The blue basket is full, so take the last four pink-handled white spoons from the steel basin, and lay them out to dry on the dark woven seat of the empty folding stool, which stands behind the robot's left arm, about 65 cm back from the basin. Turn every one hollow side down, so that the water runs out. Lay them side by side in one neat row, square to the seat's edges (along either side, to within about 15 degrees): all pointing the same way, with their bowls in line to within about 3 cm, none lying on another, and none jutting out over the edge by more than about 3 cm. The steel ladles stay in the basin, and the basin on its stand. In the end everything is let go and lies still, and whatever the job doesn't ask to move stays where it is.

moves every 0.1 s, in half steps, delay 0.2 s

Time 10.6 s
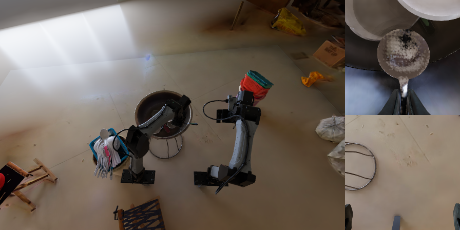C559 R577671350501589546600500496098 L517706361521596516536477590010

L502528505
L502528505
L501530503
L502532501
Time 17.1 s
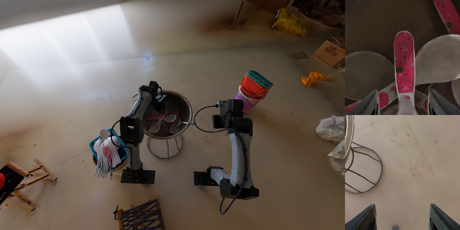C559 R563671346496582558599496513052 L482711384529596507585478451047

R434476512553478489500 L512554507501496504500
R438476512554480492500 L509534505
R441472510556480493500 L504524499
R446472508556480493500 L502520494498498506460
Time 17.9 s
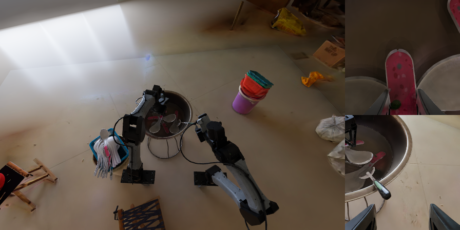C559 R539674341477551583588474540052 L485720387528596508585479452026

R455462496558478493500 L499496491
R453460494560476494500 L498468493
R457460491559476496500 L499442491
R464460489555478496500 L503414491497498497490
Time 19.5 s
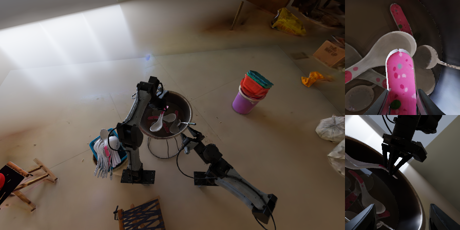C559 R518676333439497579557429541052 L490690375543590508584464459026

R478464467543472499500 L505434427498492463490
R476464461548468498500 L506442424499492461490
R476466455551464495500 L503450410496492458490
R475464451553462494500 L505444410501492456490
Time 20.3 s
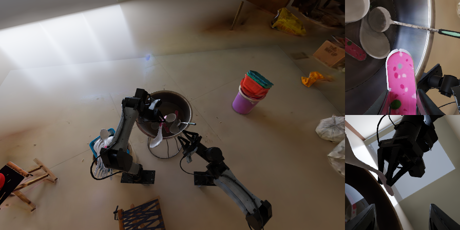C559 R513673326420479556541413527052 L489680350566575507573439470026

R483464441555460490500 L524448415498496448490
R486466440554462492500 L526444418498496448490
R490466441552462491500 L535434426496496447490
R491466443550466492500 L538428437494496451490
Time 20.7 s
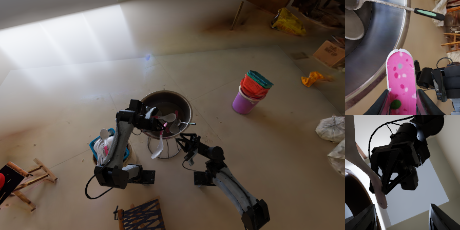C559 R509671320409474534531406511052 L490677335580559507559423476026

R496466454540472495500 L536434453496496458490
R496464458537478498500 L534438464496498464490
R499466468530482498500 L531442473496500469490
R499470474526486499500 L528444480498500471490
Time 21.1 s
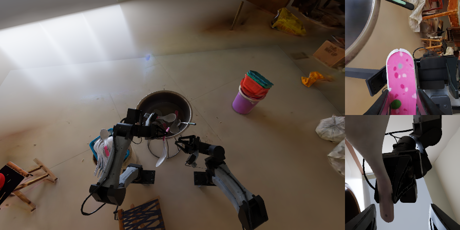C559 R508669314404474514526403499052 L494672325589544509545412481026

R500474481522490499500 L523450483501500475490
R501478485517492500500 L519454483501500479490
R502480490515494499500 L516456485504502482490
R500482494513496500500 L514456486504502482490
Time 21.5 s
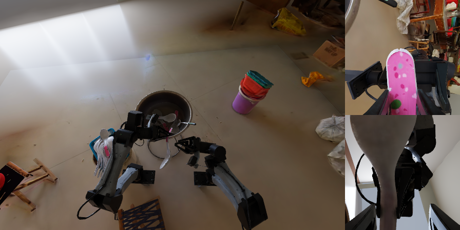C559 R507666311403475504525404491052 L498668323593535509536408486026

R500482494511496500500 L513460488505502485490
R499482496511496500500 L512462485505502485490
R501482498508498501500 L509464486507502488490
R500486500506500500500 L505470491508502490490
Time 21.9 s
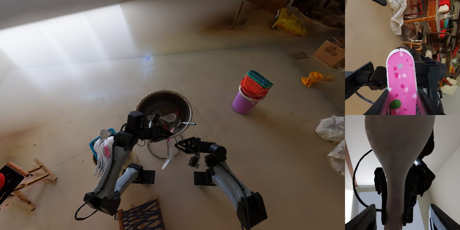C559 R507666309403476500524404487052 L500665322595531509532406488026

R502488501 L502474494509500493490
R501486503 L502478494509502493490
R501486503 L500480494511502493490
R501490503 L500480494511502493490
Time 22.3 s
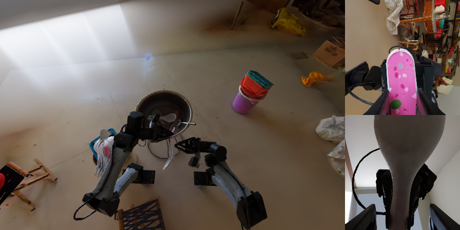C559 R507665309403476498524404485052 L501663321595528509529405490026

R501496503 L499482491510502495490
L500486494506502496490
L501494496
L501496498
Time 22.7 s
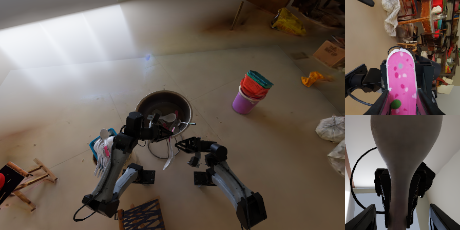C559 R507664309403476498524404484052 L501661321596526510528405486026

hold
hold
hold
hold
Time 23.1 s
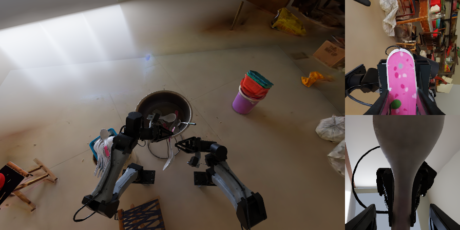C559 R507664309403476498524404484052 L501661320596525510526405485026

hold
R485496499495504502500
R473492499490506505500
R453488500487508506500
R439490510486510503500
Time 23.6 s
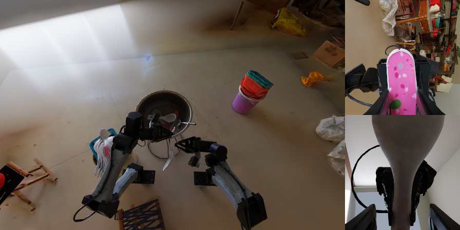C559 R507663308403475498525404484052 L501661320596525509526405485026

R442494519489514500500
R450500527492514499500
R469504527494514498500
R485504518498510499500
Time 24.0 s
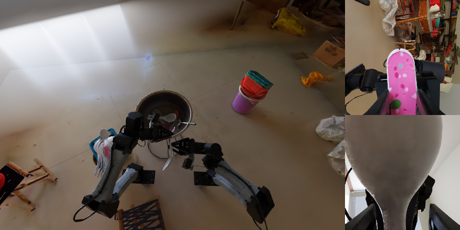C559 R498660306404472499528405489052 L501661320596525509526405485026

R495500509500506500460
R498498499502502501460
R497496497502500501468
R497498497502498501477
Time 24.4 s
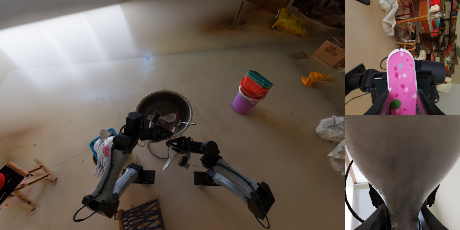C559 R496661309404474505526404489028 L501661320596525509526405485026

R497498497502498501477
R497498497502498501477
R497498497 L500498500500500500523
R497498497 L500498500500500500523
R503500497 L496498499502500501520
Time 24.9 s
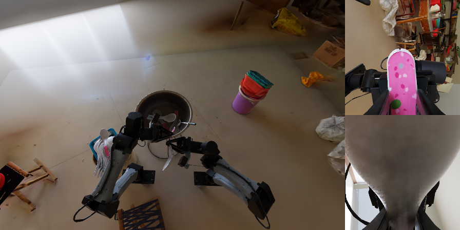C559 R496661309404474505526404489023 L501661320596525510526405485027

R513498498 L490496498
R525498496497500501490 L480492497
R532504495492498497490 L469488497
R533514491480494491490 L465490498
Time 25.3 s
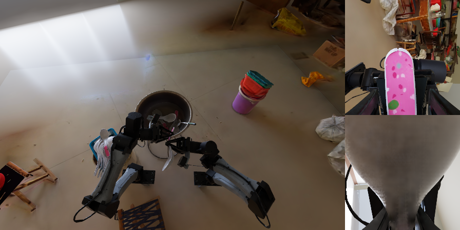C559 R495661309404474504525404489023 L501661320596525509527405485047

R530524488470490483490 L463498495506506502500
R518534479458486476490 L468510499509510503500
R507538475448484468490 L473516499515512505500
R497546461445482465490 L480522503523514508500
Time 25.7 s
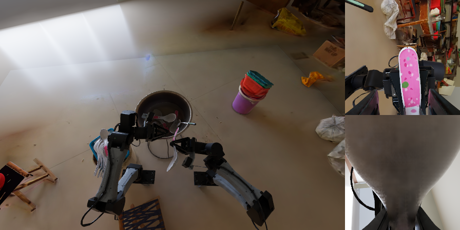C559 R501659308403475506524403492023 L495658322596526513528405483047

R492556452442482462490 L482524508528514510500
R485574441442484460490 L483526517532514512500
R484580443443488458490 L483528524532514512500
R484580443449494460490 L483530528534512512500
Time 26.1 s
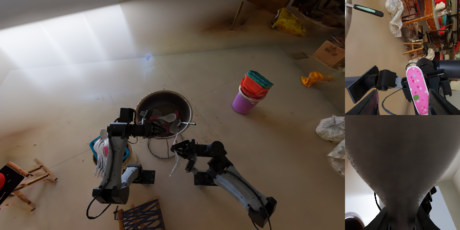C559 R501661301401489500511401513023 L491662325595529510531408474047

R483578447455498460490 L482532532531512513500
R483574447460502462490 L481534534531510515500
R484568451464506464490 L480534537530508517500
R482564455469510468490 L480536537527508518500
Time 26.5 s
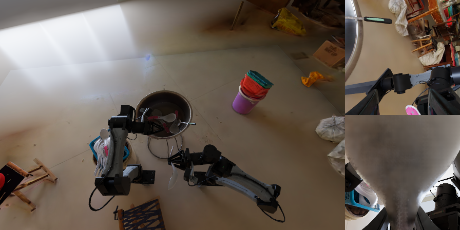C559 R497671288401507489490407534023 L489666331594532510533415460047

R478562460471510468490 L479536539527508518500
R476560461475512470490 L481536542525508518500
R476556461476512472490 L478538543525508520500
R475552457477512475490 L479536546525508520500
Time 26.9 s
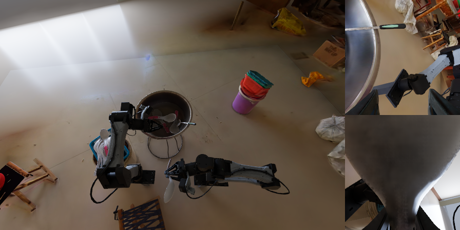C559 R494681276404522483472415544023 L486670337592537510537423448047

R475546457478512477490 L477536545525508520500
R472542454478512479490 L477538545525508520500
R471536451479512482490 L477538545522508521500
R468526448478512485490 L477538547522508521500
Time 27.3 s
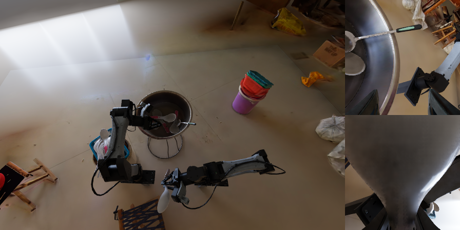C559 R490692266410538481457424550023 L484675343590543511540432439047

R467518445476512489490 L477538547522508523500
R465516443476510489490 L477538547520508522500
R466516441476510489490 L477538545519510524500
R465518438479510488490 L477540547517510523500
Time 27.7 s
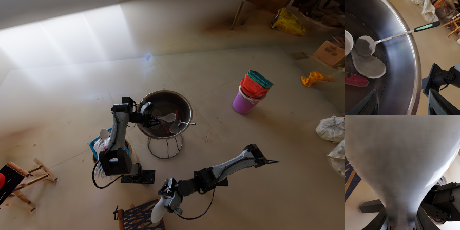C559 R486702256417552481447434553023 L481680350586549512543442430047

R466518435477512487490 L477542547516512525500
R466522435479512488490 L475542544516512525500
R468526435479512486490 L476542542516514527500
R468528435480514484490 L476542542516514527500
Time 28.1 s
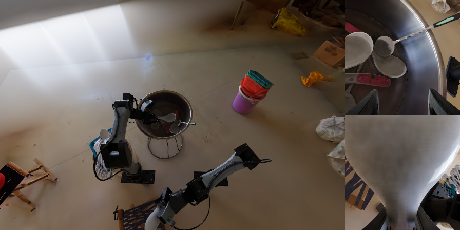C559 R482710246423561480440443557023 L479684358582556513544453424047

R468528435481514482490 L479542541514516526500
R471532432480514480490 L479544539513518528500
R475538434483516477490 L480544537511518529500
R480544437485516476490 L481542534511520529500
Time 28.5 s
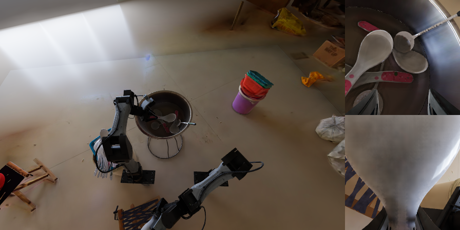C559 R478716235429568481437452561023 L476689365576564513544465417047

R484550439487518472490 L483540530509522529500
R487554442488520468490 L482540527506522530500
R489554443490520469490 L483540524504522529500
R493556444491522465490 L484540515502522529500
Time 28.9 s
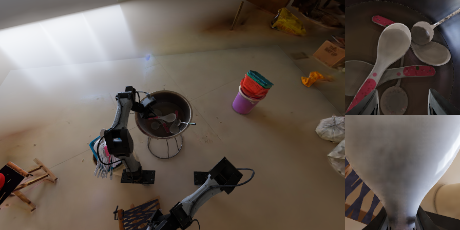C559 R473723223437575481436462567023 L473693372569572513540477411047

R497560444492522463490 L486538510499520527500
R501564445491524461490 L487534506497520526500
R507566445492526459490 L488532504497520525500
R513566452493528455490 L489532500496520524500
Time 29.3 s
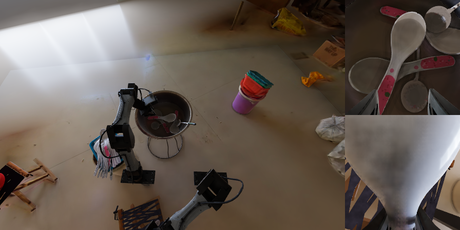C559 R469731212446582484438473573023 L471697377560579511534487407047

R515564452495530456490 L488532498494520523500
R520560463497530456490 L489530496492520521500
R525558471496530458490 L489528496492518521500
R530554481497528461490 L490528492492518521500
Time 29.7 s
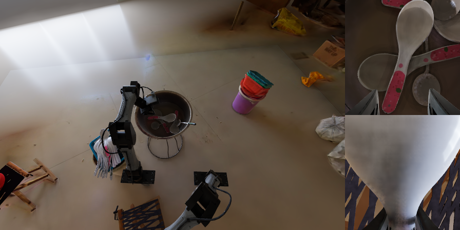C559 R466738201457590487443485581023 L470699380553584508527493404047

R531548486498526463490 L491526490491518518500
R529540489500524466490 L491526490491518518500
R529536491499522468490 L491526490491518518500
R529534496499520472490 L491526490491518520500
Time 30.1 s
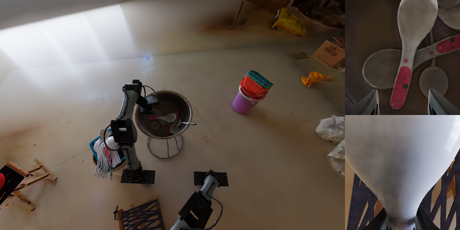C559 R466744195469594490452493587023 L470700382547588506519496402047

R530532500501518475490 L493526489491520520500
R528528506502514477490 L492522487490516516500
R526526503501514479490 L492524487489516517500
R525524503499514478490 L490524486489518517500
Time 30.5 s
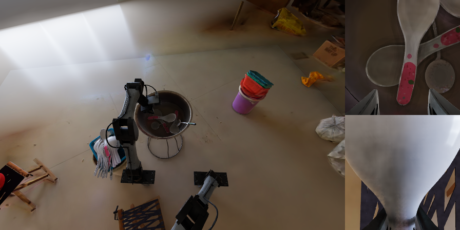C559 R467747192475597491459498591023 L469702383541591504512499401047

R523524500499514478490 L491524488491522520500
R523526500499514478490 L492526487491522520500
R525524503500512481490 L491524484489518517500
R523522506502510484490 L492522482488516515500
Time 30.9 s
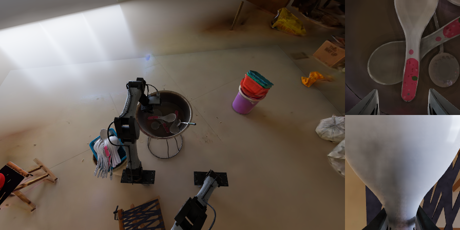C559 R468748191479597491463500593023 L469702384536593502505500400047

R523520508501508485490 L492520482488510510500
R519518507503506486490 L493518483488508509500
R518516509502504488490 L494518481487504508500
R518516509502504488490 L496518482487504506500
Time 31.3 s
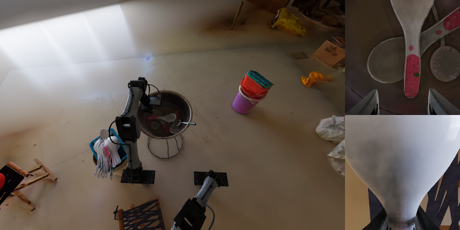C559 R468749190482598492467502594023 L469703385531595500498501400047

R519516511502502488490 L497514484490502505500
R519516511502502488490 L498508489492502504500
R516516510502502490490 L498504493
R512514509503502492490 L499502496
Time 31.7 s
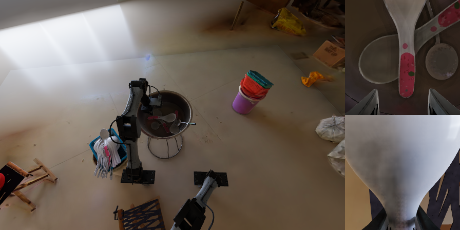C559 R469750190484598492467503594023 L468705383529596496496497400047

R507514509502502494490
R504510508
R502506507
R499502504
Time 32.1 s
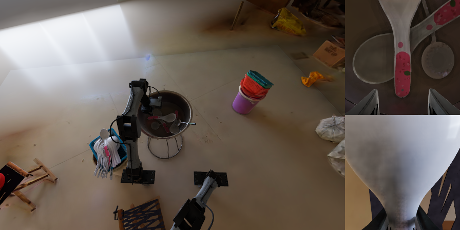C559 R471751191487599492468503595023 L468706382528596494496495400047

R497500503
R496496501
R496496499
R496496499
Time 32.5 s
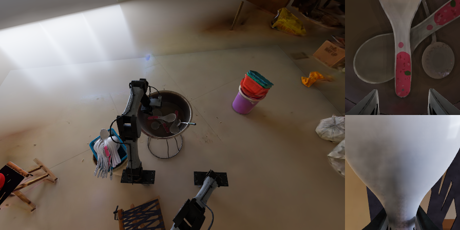C559 R471752191488599493468503595023 L468705382528596494496495400047

R496496499
R496496499
R499496497
R497496497
R496496499
R496496499
R496496499
R499496497
R499496497
R502508488 L509516499506500500496
R503518480 L518534498511500500500
R506536470 L527554495513498498500
R512554460 L531554503520498499500
R516560461 L526542516524496498500
R512554466 L523538523522494497500
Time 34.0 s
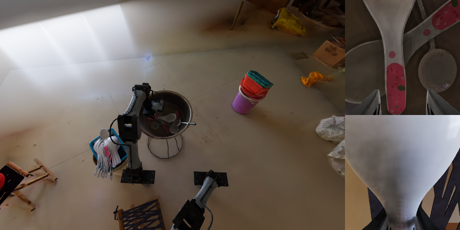C559 R471754189488599492469503595023 L471714379528596491493493400044

R504538478 L515528524520494499500
R495526485498502506490 L510520520516494497500
R493518489498502506490 L505504517513494498500
R496518492 L502494511511494500500
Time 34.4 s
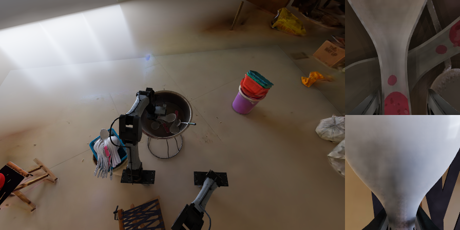C559 R474763186489599493468503595023 L475723379528596496493498400044

R501518496 L500488506509496499460
R504518499 L499488502506496500460
R506518502504502499514 L498488499506496500476
R506516502504500499510 L498488499504496499476
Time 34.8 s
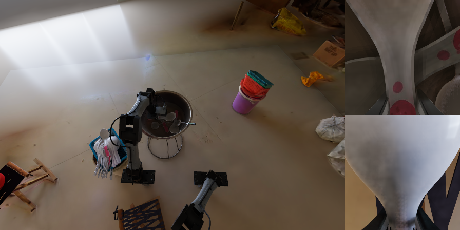C559 R472763184487599491469504595023 L475724381529596499494501400024

R506504500504500499509 L498482499504496499476
R506490500 L500478500
R504464499501502503500 L500466500
R504444501499504504500 L498452499
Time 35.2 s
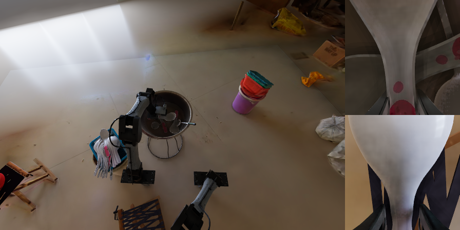C559 R473764185487599492469503595033 L475723381529596501495503400024

R502428505496512511518 L501428496
R502410507491516518518 L505412493501496498490
R502406511485524529510 L510408474496492492490
R497412509479530539500 L516410455491486488490
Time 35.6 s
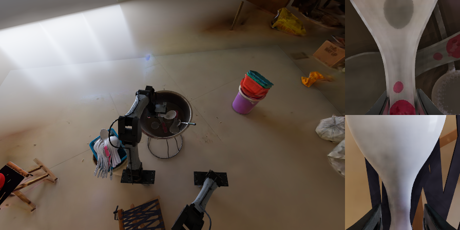C559 R474762186486599494472502596046 L475716382529596503496504400024

R495422513478532543500 L525418437487482483490
R490428511475534544500 L534424429485478476490
R483436505477528539500 L532442441487480478490
R482432508477528541500 L533448438485480476490
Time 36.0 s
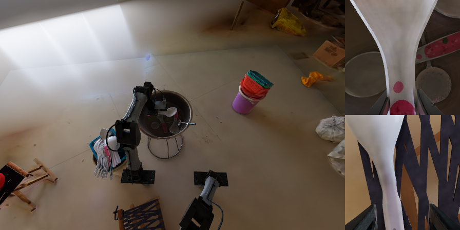C559 R478754191472596493483502599051 L477704377532595505502504400024

R486428514477528541500 L535454434482478474490
R491432518478524537500 L533462439483480477490
R492424521477524539500 L534452436484480475490
R493418525476526542500 L535446434484480473490
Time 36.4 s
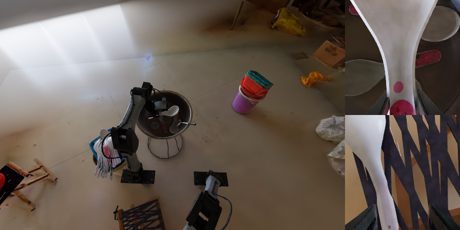C559 R479750196457590492495506600051 L481695368541591505512500401024

R496426528478524537500 L531454439484482475490
R500416536474526542500 L533448431482480472490
R503410546473528545500 L537442426479480469490
R512402562472532549500 L541436417474478465490
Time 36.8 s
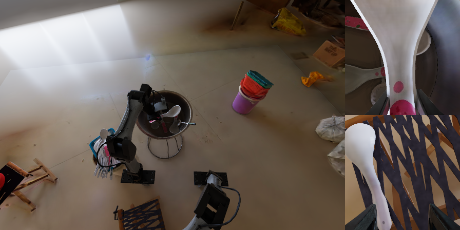C559 R481743201444582491504513599051 L485687359549587506522494403024

R510392565468534552500 L542432413473478463490
R508392565469532550500 L538440420472478464490
R508400565470530549500 L535448428472480466490
R506414553474526542500 L531458445474484471490
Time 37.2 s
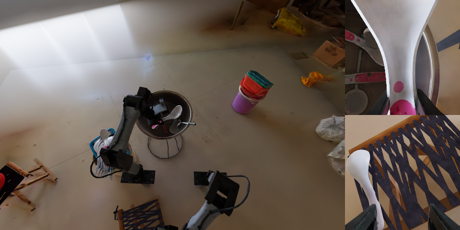C559 R486734212428569492512524596051 L489677347560580505530484406024

R509420557476526538500 L528464451473486473490
R512420560476526538500 L528464453473488473490
R514424562476524536500 L525466456475488476490
R515420565474522535500 L525466456475490474490
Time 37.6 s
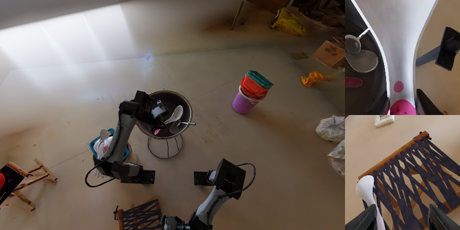C559 R489724221416554495518536592051 L492670337569572504536471411024

R518422568474522535500 L524466458475490474490
R519426566477522534500 L523470461475490476490
R520426567477522534500 L523470466475490476490
R522428570475524534500 L524472468475492476490
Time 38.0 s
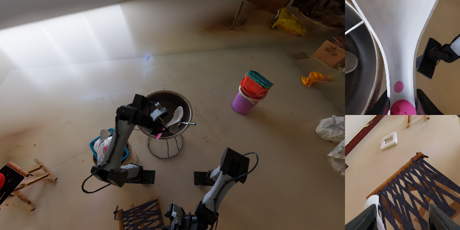C559 R492714231408540498519548585051 L495666330575566502538459417024

R523432570476522530500 L523474472477492477490
R523432572476522532500 L523474477477492477490
R524434575476522530500 L523474478477492477490
R523442572479522529500 L522474480478492477490
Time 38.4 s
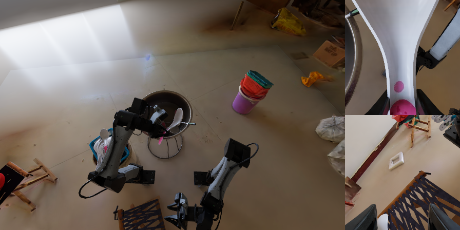C559 R495704240403526503519561577051 L497663323581559499539446425024

R525440573479522529500 L521476482477492477490
R525440573481522529500 L521476484477492477490
R524446568482520525500 L519478488478494477490
R523444570480520525500 L519478490478494477490
